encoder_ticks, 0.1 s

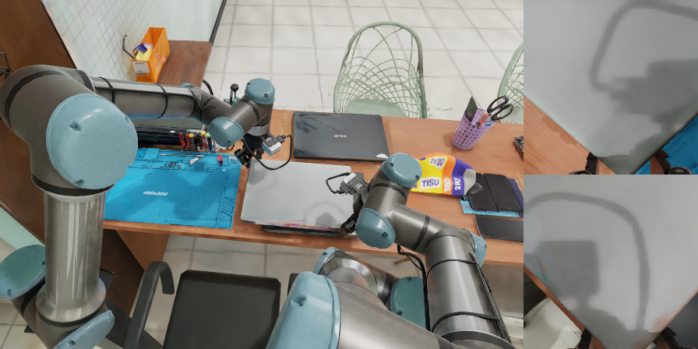R joints 67 -123 156 -127 -81 112, 262 -324 62, 11 11 -99, 70 -71 -1, 53. L joints -123 -118 -97 -53 98 -77, 477 -19 66, 10 10 -99, -71 71 0, 44. Camera -219 -116 887, 61 6 -79, 9 -100 0
2805,653,3827,605,1121,3326,53,653,701,943,1445,3162,1168,44

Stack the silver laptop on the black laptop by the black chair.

2768,667,3823,598,1126,3281,36,638,686,965,1439,3160,1150,34
